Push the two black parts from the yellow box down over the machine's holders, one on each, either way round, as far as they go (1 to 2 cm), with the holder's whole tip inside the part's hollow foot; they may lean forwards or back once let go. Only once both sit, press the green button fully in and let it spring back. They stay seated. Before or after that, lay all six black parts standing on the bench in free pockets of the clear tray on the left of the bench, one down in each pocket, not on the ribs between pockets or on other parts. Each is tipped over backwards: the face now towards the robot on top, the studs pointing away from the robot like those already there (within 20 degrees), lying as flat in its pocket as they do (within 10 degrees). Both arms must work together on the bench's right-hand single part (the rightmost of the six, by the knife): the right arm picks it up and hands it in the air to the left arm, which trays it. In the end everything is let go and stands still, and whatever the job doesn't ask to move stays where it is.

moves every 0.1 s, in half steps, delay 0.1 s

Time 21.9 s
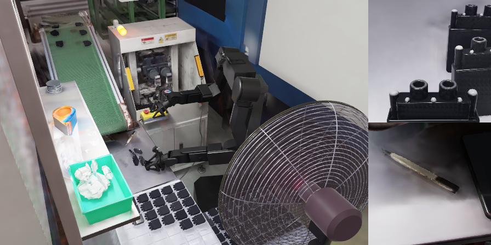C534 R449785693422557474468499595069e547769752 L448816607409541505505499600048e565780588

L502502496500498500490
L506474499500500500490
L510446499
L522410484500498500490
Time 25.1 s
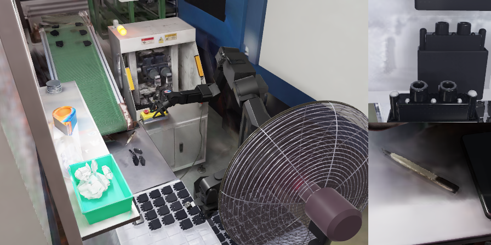C534 R449785693422557474468499595069e547769752 L526796501496600501459498591047e599724525

L497488490
L495486489
L495486491
L497488492
L496494496
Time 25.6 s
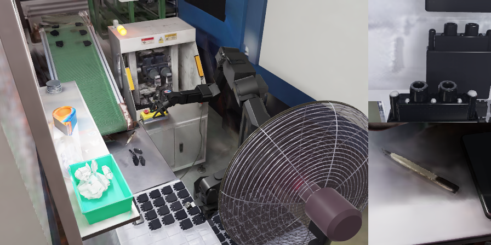C534 R449785693422557474468499595069e547769752 L526795500497600500458499591047e599723524

hold
hold
hold
hold
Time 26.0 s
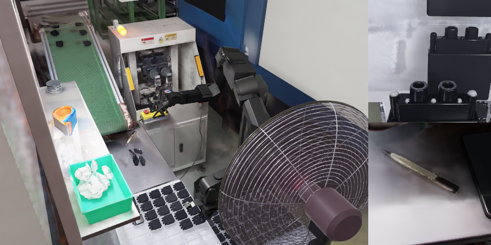C534 R449785693422557474468499595069e547769752 L526794500496600500458499591047e599722524

R499500524498518496500 L506508479
R500500548497534492500 L513516459500498502490
R502498575491554487500 L512526447500494500490
R501496597490570481500 L511534455e473494493
R498494604488578481500 L499540472e468502494
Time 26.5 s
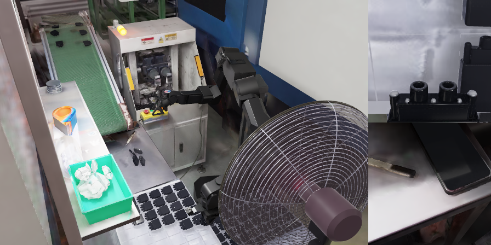C534 R449787706423564498499502600069e548771748 L527797493495600500458498591047e597722524

R492490604490578483500 L502540482
R484488607490578481506 L495530493
R481492613492580481506 L496524502
R482496601494570483500e432490462 L501524510
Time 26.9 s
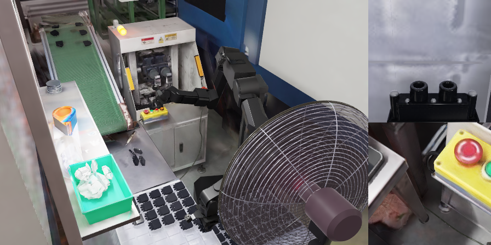C534 R452786728443575533555504584073e543774739 L526800487496600498457500590047e592722523

R484504583492560483500e440492459 L500522514
R489506557491544487500 L500518514
R489504541495530491500 L501514512
R491498525498516496500e481500474 L501514512e498500500
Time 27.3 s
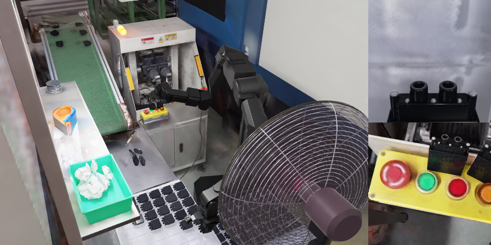C534 R451786743466581548582500558074e534773733 L526801487496600498457500590047e592723523

R489498509e489502475 L501514512e498500500
R491498493 L503510510
R490494499 L498502504
R490492501 L498502504
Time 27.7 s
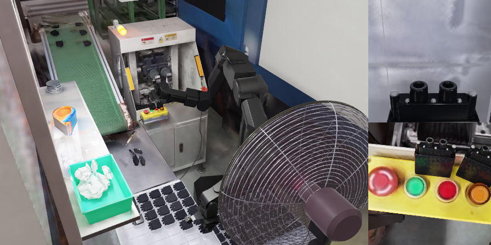C534 R451787745470582548585500553074e533773730 L526803489497600499458499591047e591723523

R490492501 L498502504
R492494501
R496496502
hold
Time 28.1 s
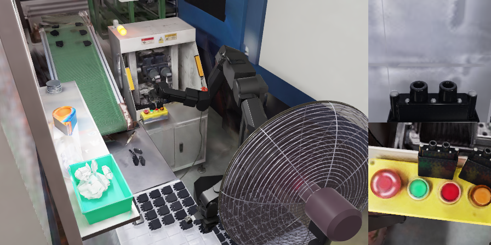C534 R450786745470582548585500553074e532773729 L526803488497600499457500590047e591723523

hold
R502506518487508494500 L499500506
R508514535475518489500 L499498510
R517524564453538485495e445494349 L497502510
R523538567436546481495e394454335 L499506506
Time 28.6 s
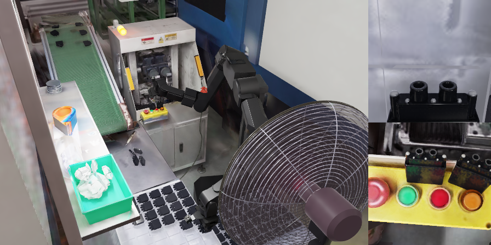C534 R451786752478587544588499547073e528772722 L526803489496600499457499590047e591723523

R522550569426550479492e361414381 L504506502
R526558575422550477500e349388450 L504504500
R520570555438538483500e390410495
R507572529455524491500e433440523
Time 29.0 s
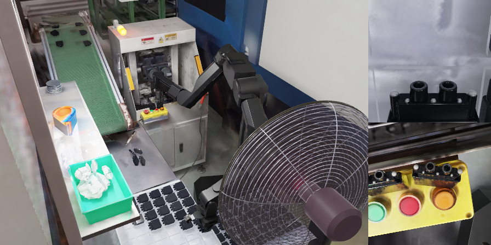C534 R454791765497599514598500521065e510762704 L525804490496600500457499590047e591723523

R505558509478508496500
R506540499494500495500
R508524497e495496491
R508514497e495494491 Le496490496
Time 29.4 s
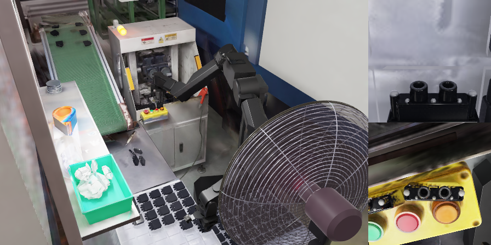C534 R454799769500600501599500515065e502755707 L525804490496600500457499590047e591723523

R506506497 Le496490496
hold
L498496500
L496496498
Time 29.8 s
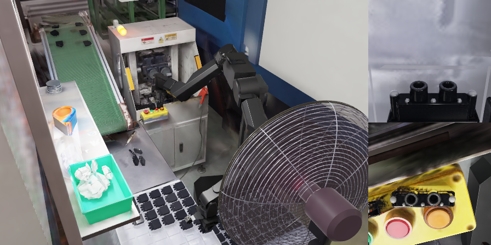C534 R456801769501600500599499514065e502755707 L526805491496600500457499590047e591723523

L498496500
L498496500
L498496500
L496496500
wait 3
R504524504500498500506 L500492496
R505548507500496500506 L501486494
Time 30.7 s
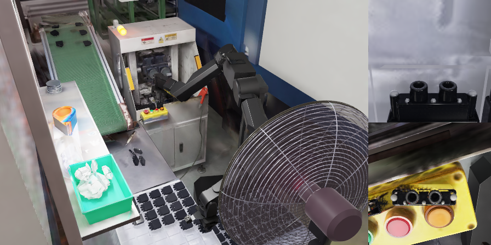C534 R455801769501600501599499514066e502755707 L526805490496600500457499590047e591723523

R509568507498496500505 L499490494
R517576512e508508519 L501500494
R526562519499502494500e506504521 L502506496
R521542512497504494500 L502504496
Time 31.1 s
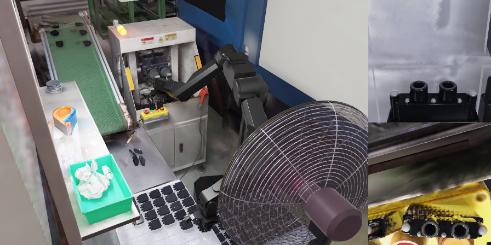C534 R453810769498600501599502517071e502756707 L525803490496600500458498591047e591722523

R506526503496500496482 L502506498
R496516502498500498482 L504506496
R499512508500502498474 L504506498
R505512509498500496485 L504506496
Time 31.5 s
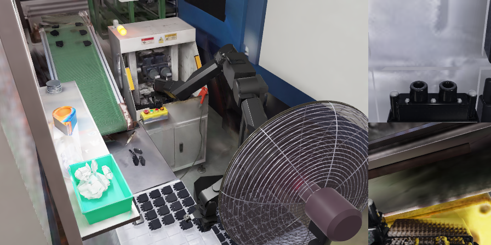C534 R453812769499600501599501516050e502755709 L525803490496600500458498591047e591722523

R509512507498500496489 L504504496
R509512505498500498490e496496502 L502502496
R509486505498500498490e489490489
R516462504
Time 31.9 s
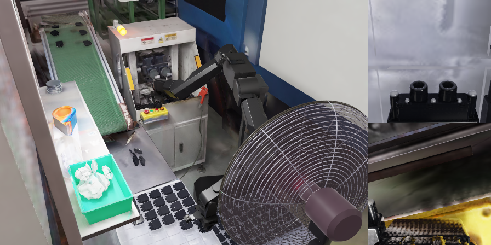C534 R452812769500600500599500517048e501754709 L525803490496600500457499590047e591722523

R512422516504502500490 Le496490496
R502392518510500503490 Le496490496
R501380542521494506490
R505382563527490509490e472466483 L498494496
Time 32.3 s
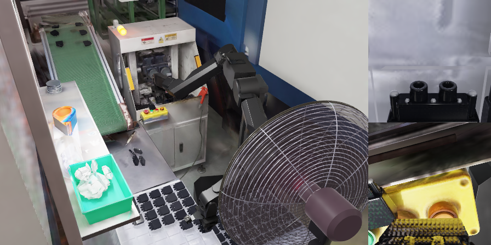C534 R454798770500600500598500520048e498751706 L526804490497600500457498590047e590722522

R516386586537486510490e477470493 L498494496
R512386592536484518490 L498496498
R521400599539484513490 L498496498
R520404607539486513490
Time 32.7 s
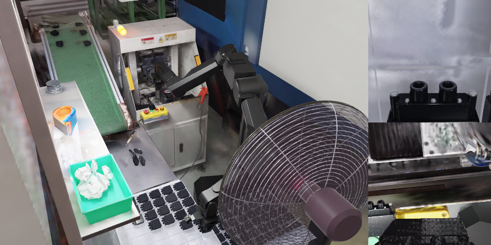C534 R453777784490597522593502536048e494746705 L526804490497600500457499590047e590721522

R518430621529492507490e490486569
R519458629520500502490e490478585
R504488621
R483502611
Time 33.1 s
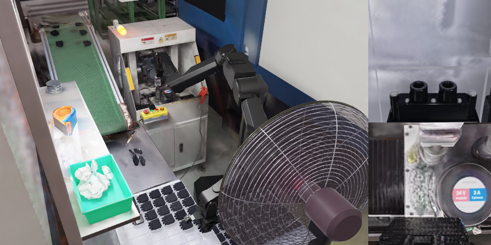C534 R454764805483590539591499542048e493744717 L526804490496600500457499590047e590721522

R480526584
R479538562
R482536532
R486530515496496500490
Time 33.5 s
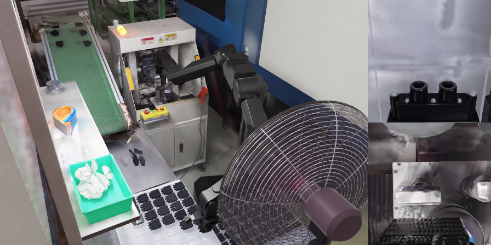C534 R451767821483590540591499542048e494740732 L526804490496600500457499590047e590721522

R497514510
R507506513
R511502513
R509502513
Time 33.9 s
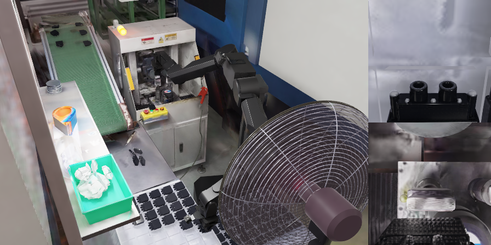C534 R449769821482591538590499544048e495740734 L526804490496600500457499590047e590721522

R507504511
R507504511
R509502509
R506502505
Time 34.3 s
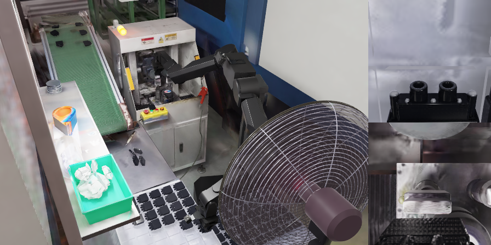C534 R449769822482591538590500543048e495740735 L526804490496600500457499590047e590721522

R504504502
R502502500
hold
L500500500500500500509
hold
L500500500500500500514
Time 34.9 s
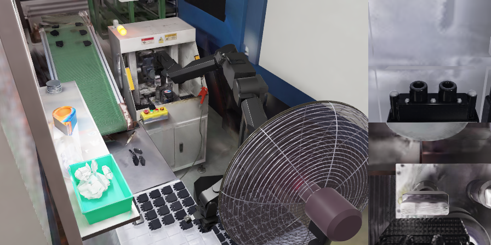C534 R450769822482591538590500543048e495740735 L526804490496600500457499590048e590721522

L500500500500500500508
L500498500500500500505
L500496500
L502490498
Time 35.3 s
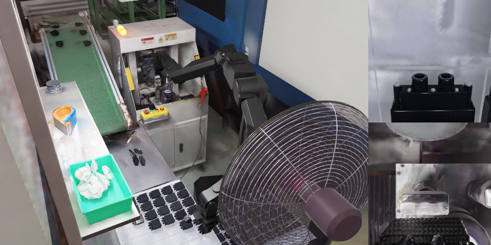C534 R450769822482591538590500543048e495740735 L526804490496600500457499590057e590721522

L502486496
L504480498500500500507
L508478501500500500507
L505460509500500500505
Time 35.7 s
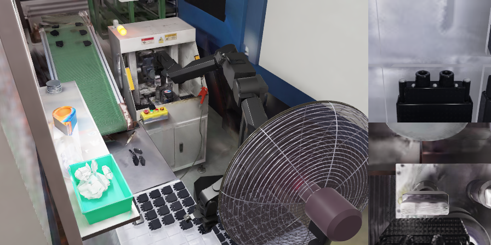C534 R450769822482591538590500543048e495740735 L525801489496600500457498590061e591719522

L500446516
L481440546497506508500
L467446573494510515500
L452478617496516522500e530498505
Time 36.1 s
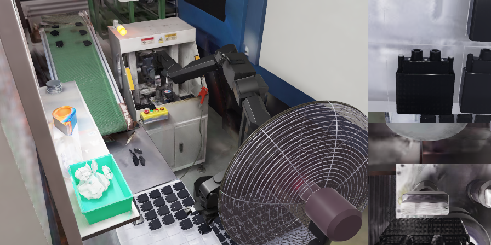C534 R450769822482591538590500543048e495740735 L524791493493600498455499589063e595713521

L444500637497516528500e525534513
R498512502500502498490 L441510650497518530500
R496522504500504498490 L448524657501516530500
R492528501 L448526659503516529506
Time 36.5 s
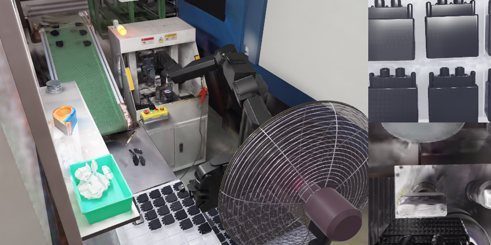C534 R450770823483590539591500541048e495740736 L513788513474596491463498593063e598717522

R496530500 L440516652501514530506
R502526500 L438510652498514532505
R504524500 L442514656501516530500
R504520502 L444516659503516530500e475610560
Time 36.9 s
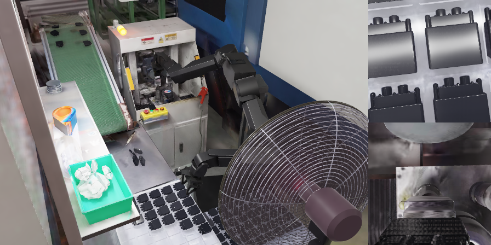C534 R448773823483590539591500541048e496740737 L501791539454588489471497596069e596733529

R504516500 L442512650501514530500e470612569
R504514500 L444514651503510529500
R504514500 L443514648501512528500
R502512504 L443512648501512530505
